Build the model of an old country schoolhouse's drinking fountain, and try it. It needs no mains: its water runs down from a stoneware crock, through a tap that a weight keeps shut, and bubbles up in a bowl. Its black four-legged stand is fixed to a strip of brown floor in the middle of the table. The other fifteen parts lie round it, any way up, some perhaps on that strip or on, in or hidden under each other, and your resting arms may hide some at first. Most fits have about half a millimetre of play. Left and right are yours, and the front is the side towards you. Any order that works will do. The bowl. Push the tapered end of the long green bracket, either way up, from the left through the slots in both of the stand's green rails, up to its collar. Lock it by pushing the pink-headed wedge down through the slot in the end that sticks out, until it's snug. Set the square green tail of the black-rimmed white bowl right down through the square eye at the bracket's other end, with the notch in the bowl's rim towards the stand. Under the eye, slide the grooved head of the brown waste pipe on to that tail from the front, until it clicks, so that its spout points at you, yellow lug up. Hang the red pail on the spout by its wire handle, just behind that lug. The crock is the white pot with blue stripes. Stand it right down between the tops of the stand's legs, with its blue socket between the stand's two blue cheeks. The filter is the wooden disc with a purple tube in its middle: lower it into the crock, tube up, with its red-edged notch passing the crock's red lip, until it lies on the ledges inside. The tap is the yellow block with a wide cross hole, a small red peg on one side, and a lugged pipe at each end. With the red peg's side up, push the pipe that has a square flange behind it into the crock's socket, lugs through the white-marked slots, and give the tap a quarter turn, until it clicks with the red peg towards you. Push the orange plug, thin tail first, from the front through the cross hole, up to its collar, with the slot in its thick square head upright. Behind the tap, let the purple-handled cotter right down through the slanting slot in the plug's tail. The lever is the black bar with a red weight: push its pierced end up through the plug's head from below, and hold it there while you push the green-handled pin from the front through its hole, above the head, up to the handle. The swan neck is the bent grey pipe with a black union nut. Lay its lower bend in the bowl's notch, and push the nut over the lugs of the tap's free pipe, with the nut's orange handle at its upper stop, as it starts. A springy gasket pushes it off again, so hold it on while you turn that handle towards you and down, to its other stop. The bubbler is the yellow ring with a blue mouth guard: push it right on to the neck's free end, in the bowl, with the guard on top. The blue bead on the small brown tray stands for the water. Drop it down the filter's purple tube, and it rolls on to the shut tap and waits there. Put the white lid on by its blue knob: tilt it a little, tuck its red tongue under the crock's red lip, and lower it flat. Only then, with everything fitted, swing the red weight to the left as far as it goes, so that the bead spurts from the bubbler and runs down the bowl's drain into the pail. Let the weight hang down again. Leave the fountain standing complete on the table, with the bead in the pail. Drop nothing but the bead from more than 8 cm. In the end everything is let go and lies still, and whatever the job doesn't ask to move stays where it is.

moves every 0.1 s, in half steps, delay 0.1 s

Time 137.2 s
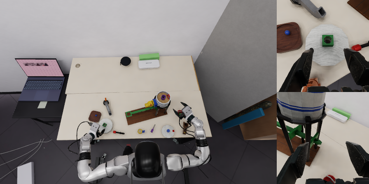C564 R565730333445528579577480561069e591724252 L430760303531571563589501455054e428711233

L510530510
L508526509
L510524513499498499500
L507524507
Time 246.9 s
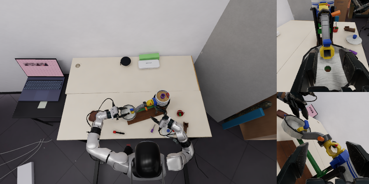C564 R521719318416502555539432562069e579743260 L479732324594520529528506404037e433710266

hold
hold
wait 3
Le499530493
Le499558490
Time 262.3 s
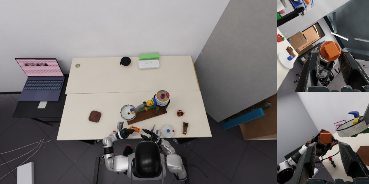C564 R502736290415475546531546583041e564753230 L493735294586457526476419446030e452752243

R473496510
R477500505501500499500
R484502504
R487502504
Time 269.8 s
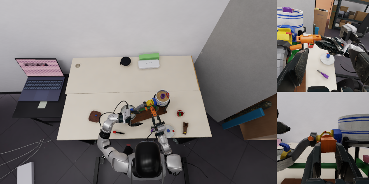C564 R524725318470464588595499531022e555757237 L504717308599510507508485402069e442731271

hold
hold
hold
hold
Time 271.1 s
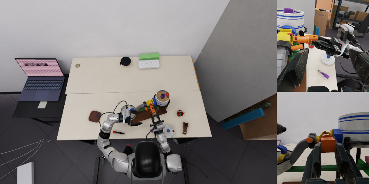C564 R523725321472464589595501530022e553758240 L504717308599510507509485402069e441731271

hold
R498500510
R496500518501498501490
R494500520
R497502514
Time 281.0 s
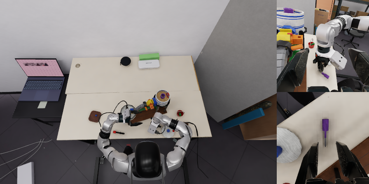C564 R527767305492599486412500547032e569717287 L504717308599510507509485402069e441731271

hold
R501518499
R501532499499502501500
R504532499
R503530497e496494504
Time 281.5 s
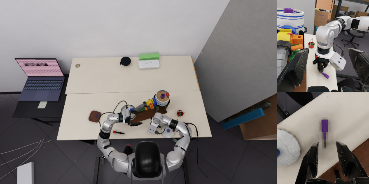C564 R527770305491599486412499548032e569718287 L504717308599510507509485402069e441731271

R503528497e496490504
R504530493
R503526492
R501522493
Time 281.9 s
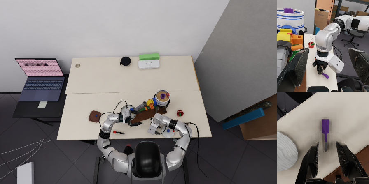C564 R527774305491599486412498548032e569717287 L504717308599510507509485402069e441731271

R501522493
R501524496
R500522494e493498504
R501516496e496494504
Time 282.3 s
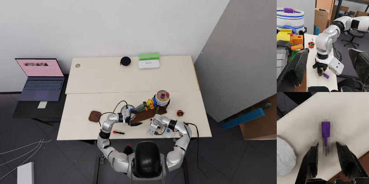C564 R527777305490599487412498548032e569718287 L504717308599510507509485402069e441731271

R503510494
R503506494
R503504497
R503504497
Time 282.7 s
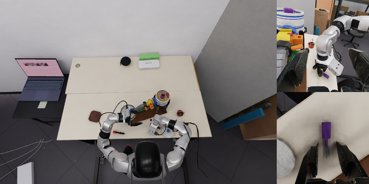C564 R527778304491599486412498547032e568717287 L504717308599510507509485402069e441731271

R503504497
R503504497
R503504497
R503504497
R501504496
R503504497
R501502499
hold
R503504497
R503506494
R503506494499502499467
R504506496499502499467
R507504493499500496480
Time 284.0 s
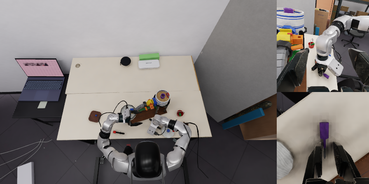C564 R526777305489599488412496548004e568717287 L504717308599510507509485402069e441731271

R510506493497500494500
R510506493497500494500
R510506493
R510506493
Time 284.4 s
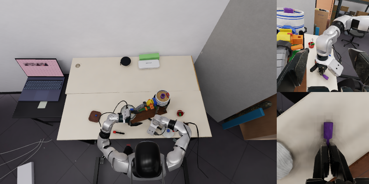C564 R526777305489599488413496549004e568717287 L504717308599510507509485402069e441732270

R510506493
R509506492
R510506493
R509506492
R509506492
R509506492
R509506492
R509506492
R509506492
R509506492
R509506492
R509506492
R509486492 L497500503506498497500
R510466490 L493498507511496494500
R501450493496500501497 L484500510521492490466
R484440498500504508497 L480498511531490489466
R472434494498510518497 L473502510534488492479
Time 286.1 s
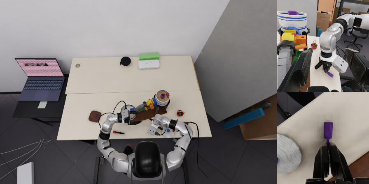C564 R528772303491599485413500550004e570714287 L501718310599505513513493401040e441734268

R462430490498518524497 L473504507537488495500
R452422488497522531497e514464492 L475508503533490499500
R448418490495524532497e514464492 L477508500531492500500
R449416491493526535497 L479510498527492502500
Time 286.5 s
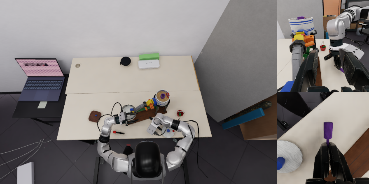C564 R522761302476596485421489561004e572710286 L496721311598500520520510403036e441738262

R451420492491526537497 L479512498524492502500
R455418502494526537497 L483512497521492504500
R455420508494526537497 L484510496518494504500
R457422514493526535497 L493506496511496503500
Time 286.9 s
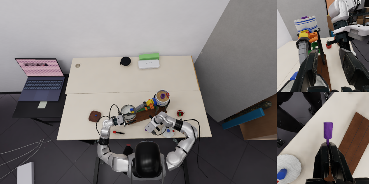C564 R515749301455588485436480574004e574707284 L493723311597500525525522406036e441740258

R459424518493526535497 L497500497507498501500
R463426525493526535497
R466430534493528535497
R477450525494518525497
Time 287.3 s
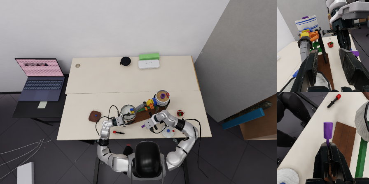C564 R509739304437577488452474584004e575706284 L492723311597500526525525406036e441741257

R481460524496514521497
R484464524496514521497
R487470521498510516497
R488472520498510516497
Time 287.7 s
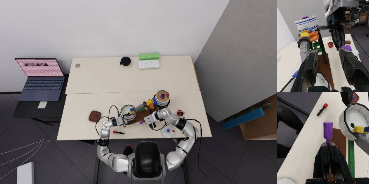C564 R507734307429570491462473589004e574706284 L492723310597500526525525407036e441741257

R488474520498508516497
R490476518498508513497
R491478517500506511497
R491478517500506511497
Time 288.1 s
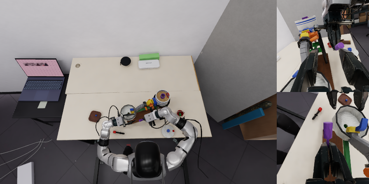C564 R506733310425566492468474591004e574707284 L492723310597500526525525407036e441741257

R493476518500506511497
R493478518500506511497
R493478518500506511497
R493480515500504511497
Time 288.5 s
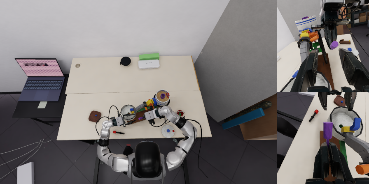C564 R505731312422563494472475593004e573708285 L492723310597500526525525407036e441741257

R494482511503502509497
R496484507503500506497
R497486503
R497486503
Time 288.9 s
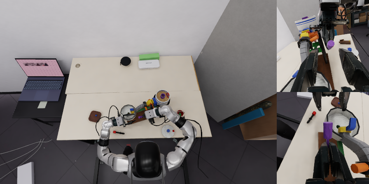C564 R505731314421561494474475593004e573708285 L492723310597500526525525407036e441741257

R496486501
R496486501
R497488500
R497492500
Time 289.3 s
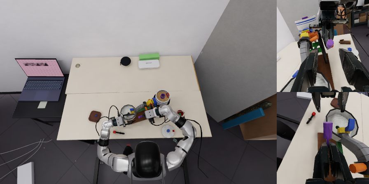C564 R504730314420560495474474593004e573708285 L492723310597500526525525407036e441741257

R497494500
R500496500
hold
hold
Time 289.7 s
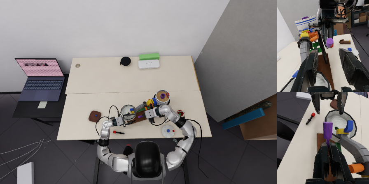C564 R504729314420560495474473593004e573708285 L492723310597500526525525407036e441741257

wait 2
L517500500
L530500502500498500500
L530502502
L528504503499498501500
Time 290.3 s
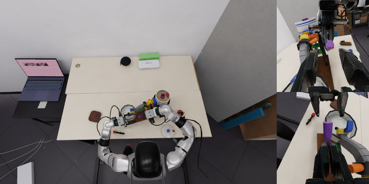C564 R504729314420560495474473593004e573708285 L496723310596498527526525407036e442742258

L525504503
L527504502
L523504503499498501500
L521504504
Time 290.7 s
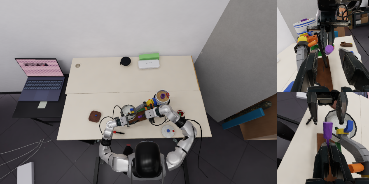C564 R504729314420560495474473593004e573708285 L499723311596498528528525407036e443742259

L520504503
L520502503
L517504503
L511504503
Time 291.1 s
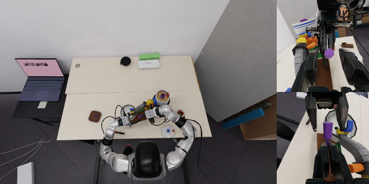C564 R504729314420560495474473593004e573708285 L502723312596498529528525407036e444743260

L507504501
L503504500
hold
hold
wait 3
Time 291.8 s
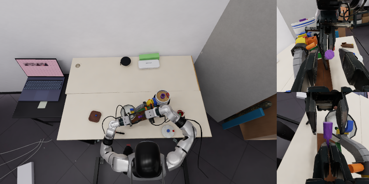C564 R504729314420560495474473593004e573708285 L503723312596499529528525407036e444743260

hold
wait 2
L500498500500500500470
L500498500500500500470
L500500500500500500482
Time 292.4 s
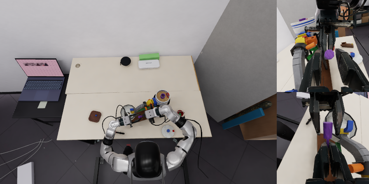C564 R504729314420560495474473593004e573708285 L503723312596499528528525407013e444743260

L500500500500500500493
L500500500500500500493
L500500500500500500493
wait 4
R500500500500500500514
R500500500500500500512
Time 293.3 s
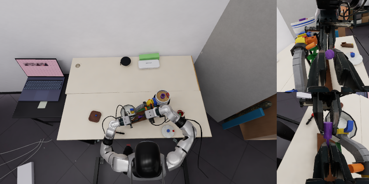C564 R504729314420560495474473593005e573708285 L503723312596499528528525407013e444743260

R500500500500500500509
hold
R509494494
R516488490
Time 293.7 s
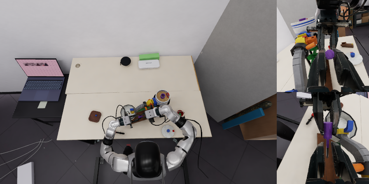C564 R505729314420560495475473593014e574707284 L503723312596499528528525407013e444743260

R526480483
R529476478
R529478478
R523480478
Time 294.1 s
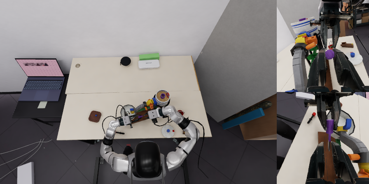C564 R510725312420560496475473593014e577705282 L503723312596499528528525407013e444743260

R513476496499504501540 L500486492496500501490
R507468516499510501540 L499472484490498501490
R505452540496520504540 L496450501483494500490
R506440558493528504523 L493438521479490498490
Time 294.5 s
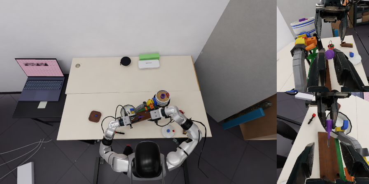C564 R512719313419559500480471594059e577702281 L503719311595502530529522407013e443740263

R509438564490534507511 L494450537479492501490
R511442565489536508500 L492468541480494500490
R512466547490526504500 L493486532484496498490
R508474540490522504500 L494490534486496500490
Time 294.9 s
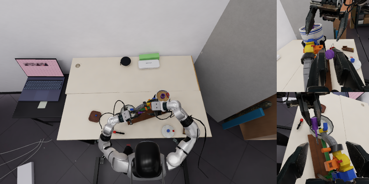C564 R512708323418555513498475597069e573698283 L503711317594505532531514406013e443733271

R509478541490522504500 L495486538486496500490
R509480541490524504500 L497480542486496500490
R511484537491522503500 L497484542486498500490
R510490533490520501500 L497488542487500501490
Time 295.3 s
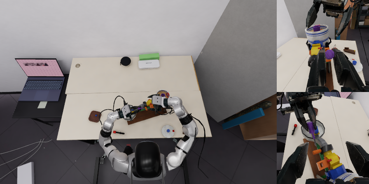C564 R513703329418553520510479597069e570695285 L503707323594507533533509406013e444728276

R507490533491520503500 L497492542487500501490
R507494530491518503500 L495494544489500500490
R507496530491518503500 L498492541492500500490
R505496528490518501500 L501492541492500500490
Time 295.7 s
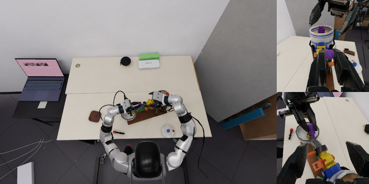C564 R513700334418551525520484597069e567693286 L503706329595510531531503405013e447723280

R507498530490518501500 L501492538492502500490
R507502527490518501500 L501494535493502499490
R507504524491516503500 L501496533494502500490
R505506517493512501500 L501498524
